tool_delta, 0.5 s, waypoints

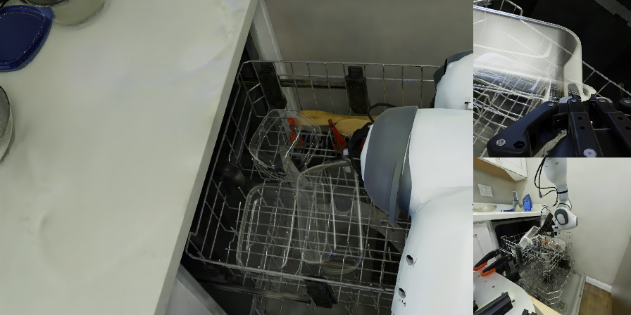R -62 1002 597, -94 30 16, -2 -51 86, 10. Camera 856, -22 82 52, 97 26 0

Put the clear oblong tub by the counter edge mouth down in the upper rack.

R440472518499504507491
